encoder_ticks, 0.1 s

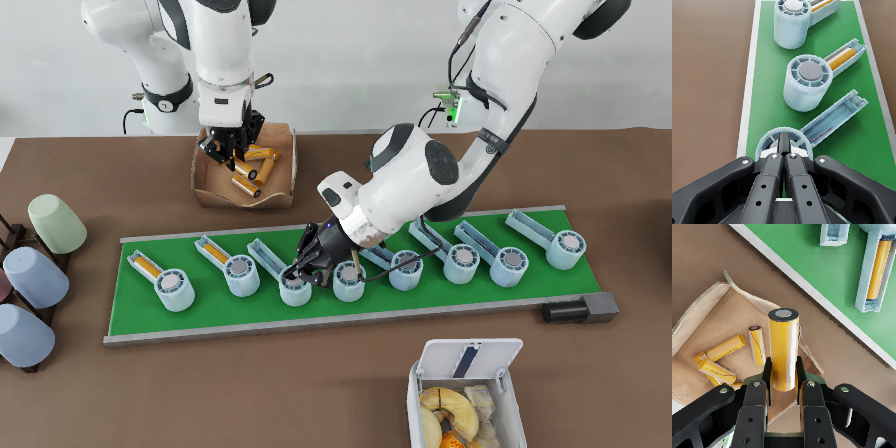R joints 24 -17 5 -140 -1 120 -12, 371 -197 160, -3 -6 -100, 68 -73 3, 21. L joints 1 40 -46 -100 -12 154 67, 585 -89 97, 5 -64 -77, -100 -8 0, 0. Camera 1055 -47 880, -59 4 -80, 4 100 2
2326,1851,2108,458,2033,3415,1914,21,2060,2502,1523,905,1907,3803,2809,0

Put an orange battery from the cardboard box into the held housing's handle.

2308,2025,2087,615,2041,3460,1884,0,2060,2504,1526,895,1908,3810,2812,0
